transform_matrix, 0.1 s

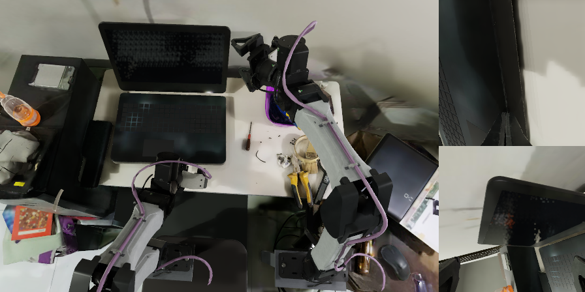R 527 27 395, 64 67 -37, -24 -28 -93, 89. L 281 184 162, 63 -11 -76, -76 11 -64, 0. Camera 56 58 1003, 33 1 -94, 6 -100 1
right matrix: 0.728 -0.241 0.641 0.527 -0.685 -0.282 0.672 0.027 0.019 -0.929 -0.370 0.395; gripper: 0.089
left matrix: -0.159 -0.756 0.635 0.281 -0.987 0.112 -0.114 0.184 0.015 -0.645 -0.764 0.162; gripper: 0.000

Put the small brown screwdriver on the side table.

right matrix: 0.783 -0.237 0.575 0.465 -0.615 -0.437 0.657 -0.006 0.095 -0.868 -0.488 0.383; gripper: 0.088
left matrix: -0.103 -0.794 0.599 0.279 -0.994 0.056 -0.096 0.186 0.043 -0.605 -0.795 0.190
